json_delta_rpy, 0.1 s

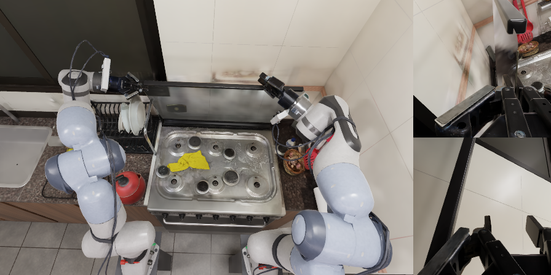R 593 -223 623, 62 76 22, -46 12 88, 48. L 634 291 493, 11 -97 -23, -92 -1 -39, 7. Camera -95 -1 1251, 53 -1 -85, 3 -100 3

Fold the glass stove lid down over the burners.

{"right": {"position": {"x": 0.6, "y": -1.7, "z": 2.8}, "rotation": {"roll": -7.1, "pitch": -2.4, "yaw": 0.7}}, "left": {"position": {"x": -22.2, "y": -0.4, "z": -9.9}, "rotation": {"roll": 0.6, "pitch": -2.5, "yaw": -1.3}, "grip": 0.00}}
